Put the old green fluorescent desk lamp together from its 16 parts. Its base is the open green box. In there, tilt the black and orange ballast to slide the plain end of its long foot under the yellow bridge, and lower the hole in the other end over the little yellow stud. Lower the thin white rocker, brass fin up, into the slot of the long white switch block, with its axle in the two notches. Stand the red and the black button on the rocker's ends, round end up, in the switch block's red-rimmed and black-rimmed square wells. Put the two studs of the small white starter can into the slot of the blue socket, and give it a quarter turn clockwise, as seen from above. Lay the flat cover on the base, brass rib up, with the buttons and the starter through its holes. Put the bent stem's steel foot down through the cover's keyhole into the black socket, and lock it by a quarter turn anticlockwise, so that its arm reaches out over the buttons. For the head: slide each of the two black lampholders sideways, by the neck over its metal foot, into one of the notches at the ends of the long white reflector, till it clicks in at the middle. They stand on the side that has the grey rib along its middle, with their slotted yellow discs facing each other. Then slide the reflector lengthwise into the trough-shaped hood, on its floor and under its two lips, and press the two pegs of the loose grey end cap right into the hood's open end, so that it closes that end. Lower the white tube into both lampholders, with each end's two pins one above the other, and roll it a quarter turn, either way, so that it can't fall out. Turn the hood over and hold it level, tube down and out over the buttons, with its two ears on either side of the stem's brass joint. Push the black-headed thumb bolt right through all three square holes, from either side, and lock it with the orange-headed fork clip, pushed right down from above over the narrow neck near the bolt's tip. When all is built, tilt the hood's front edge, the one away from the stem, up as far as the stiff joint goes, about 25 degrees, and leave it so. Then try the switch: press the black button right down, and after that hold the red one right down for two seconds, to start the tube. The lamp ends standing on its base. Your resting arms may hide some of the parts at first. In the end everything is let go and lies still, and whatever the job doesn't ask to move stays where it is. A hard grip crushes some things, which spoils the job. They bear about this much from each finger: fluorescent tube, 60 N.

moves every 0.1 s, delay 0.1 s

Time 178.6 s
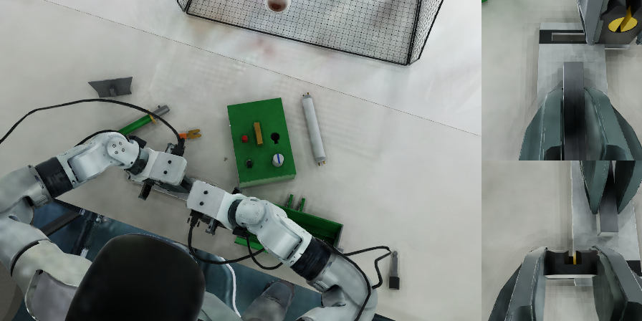C575 R480720289434571525533497594028e543682249 L476722297567571478468500405012e411674278

R502499507501498500490
R502499506499497501490
R502500507497497502490
R502500506497497502490
R502500506499499501490
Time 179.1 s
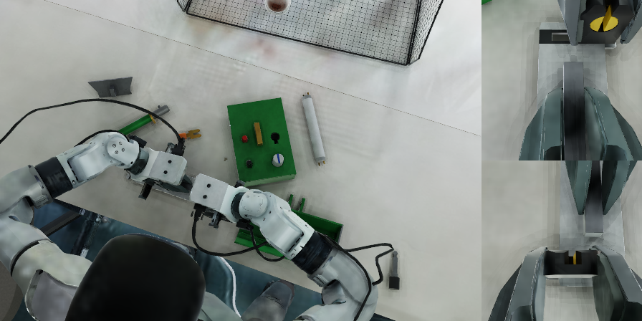C575 R480720291432570521530500596028e543682250 L476722297567571478468500405012e411674278

R501500505501501500490
R502500506503503499490
R502500507503505498490
R502499506504502498490
R501499504503499499490
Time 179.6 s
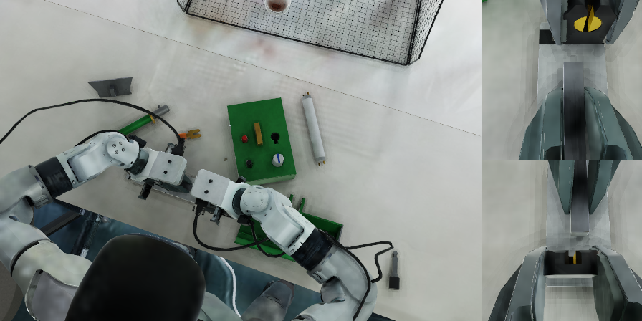C575 R481720293434571524532498595028e542681250 L476722297567571478468500405012e411674278

R501499504504497499490
R502500504504496499490
R502499505502498499490 L499501498
R502499505500500500490 L499501497
R502499504498502501490 L498502495
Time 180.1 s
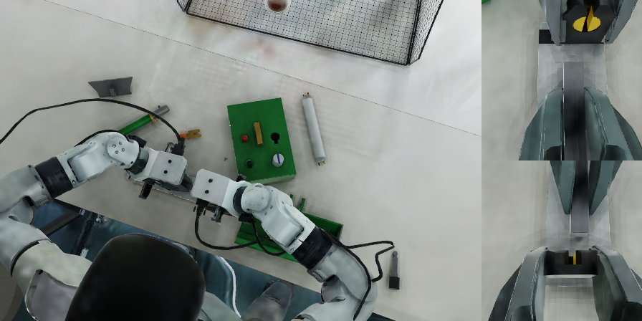C575 R481720294433571522528497596028e542681251 L476722298568571479469501405012e410673278

R502499504497503501490 L498502493
R502499505498503501490 L499502494
R503499505 L499502495
R501499503 L499502497
R501499502 L499502497
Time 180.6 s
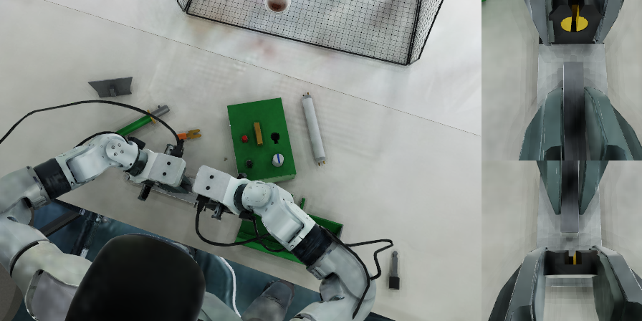C575 R481720294432570521530500595028e542681251 L476722297567571479469501405012e410673278

R501499502 L499502497
R501499502 L499502497
R501499502 L499502497
R501499502 L499502497
R501499502 L500502498
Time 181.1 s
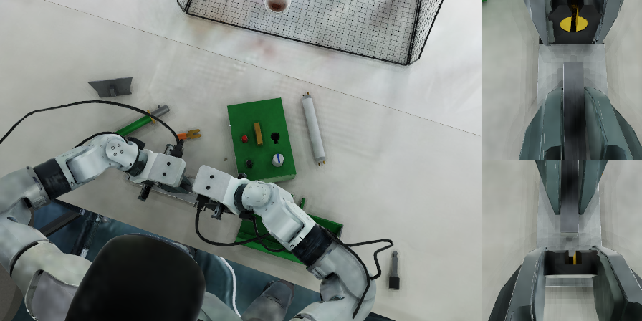C575 R481720294432570521530500595028e542681251 L476722297568571479469502405012e410673278

R501500502 L500502498
R501500502 L499502498
R501500502 L500502498
L500501498
L499502498
R501501500500500499514 L500501499
R501501498499500499507 L501501500
R500502497 L501500501
R499502495 L501500503
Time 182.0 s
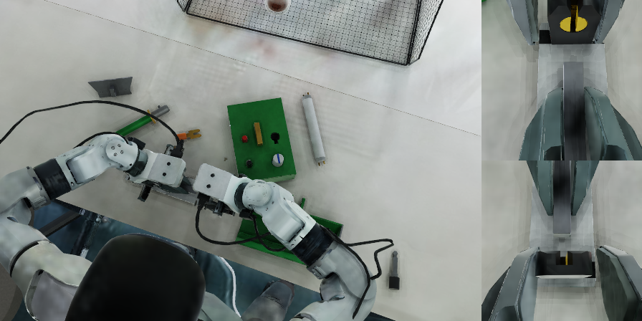C575 R481720295433570523531499595035e542681251 L476722296567571478468501405012e410673278

R499495496500500501500 L501500502
R499489496503500502500 L501500502
R499483496508502504500 L501500502
R498482496511503505500
R497481496514504507500
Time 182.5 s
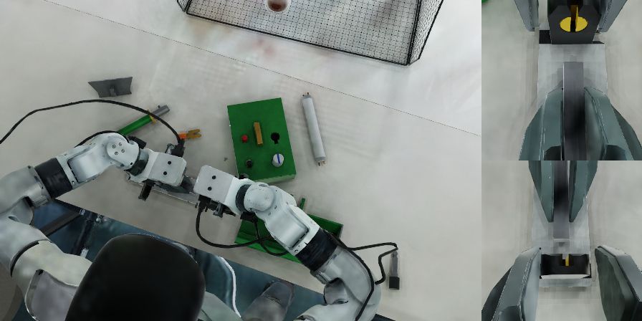C575 R482714296431564534536489593035e544681248 L476722297567570478468500405012e410674278

R496483496515503507500
R495490493509500505500
R494493491508499505500 L500500502
R495495491508500505500
R496496491508500505500
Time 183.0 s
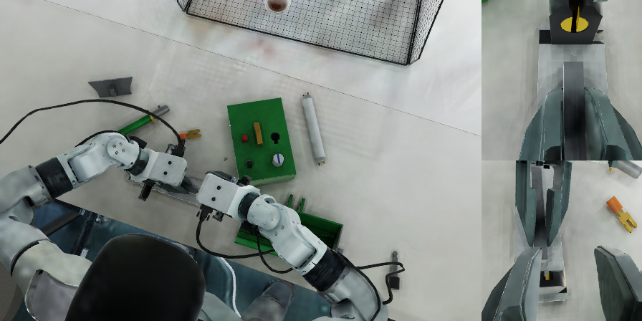C575 R482708297429551549542476587034e546683242 L476722296567570477468500405012e411674278

R495498492505499503500
R495498491505499503500
R495498491506500504500
R495497490508501505500
R495500491505499503500
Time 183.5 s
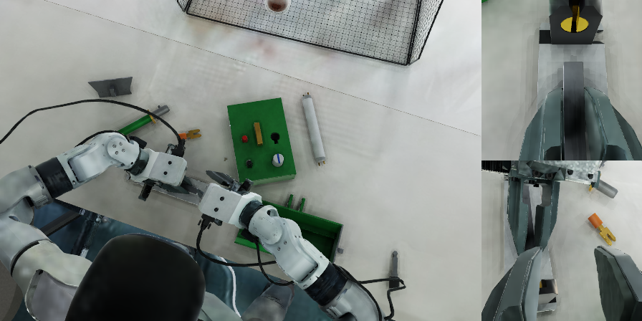C575 R482705297429539558548466581034e547684237 L476722296567570477468500405012e411674278

R494503491
R494506491497497500500
R495508490496497500500
R495508490496497500500
R494508490496497500500
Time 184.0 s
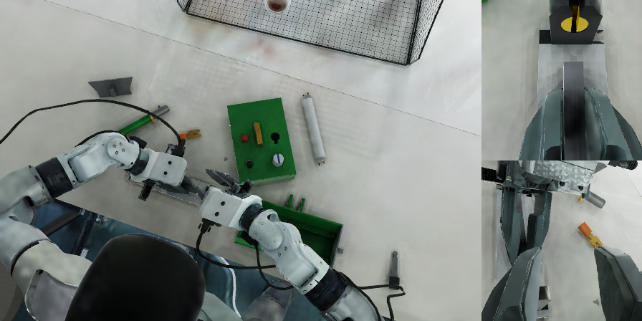C575 R482704297428536560548463580034e547685235 L476722296567570477468500405012e411674278

R495507491496497500500
R497505494497498500500
R498503496
R498502498
hold
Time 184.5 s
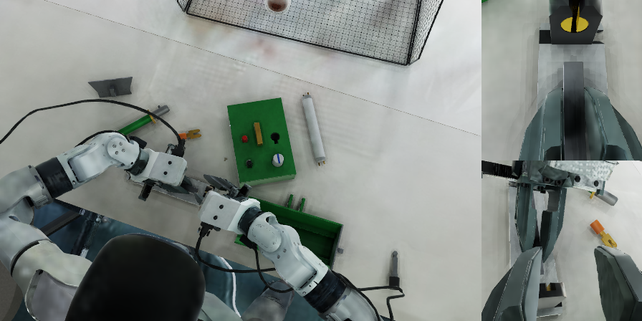C575 R481705295427538557546466582034e547685234 L476722296567570477468500405012e411674278

hold
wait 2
R513500495498500498493 L500498500
R525501489496500497493 L500497500
R541500483492499494500 L500495500
R549497480490497493500 L500494500
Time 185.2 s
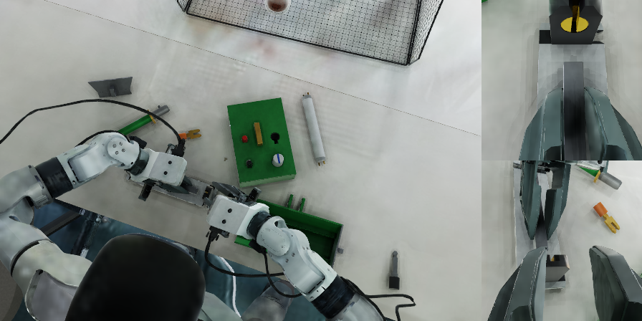C575 R492708290430548553543469585028e551678229 L476722296567571477468499405012e410673278

R554496478489497491500 L500488501
R554496478488497492500 L501481501
R556497480487498491500 L513477491501499497490
R557497481487498491500 L527474481501498494490
R559498481488498490500 L529478475500498495490
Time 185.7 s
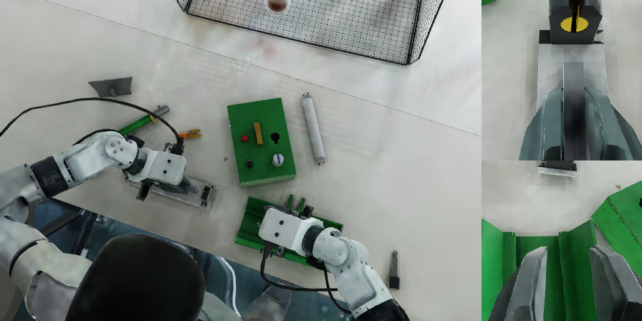C575 R517708279437569536534482592028e557662220 L479717293567571479472498404012e410671278

R560499481488498490500 L524481474500499497490
R561500481488498489500 L517486478
R563502480487499489500 L512489482
R559504481489500489500 L508491491502501498490
R555506483490500489500 L506492495502502497490
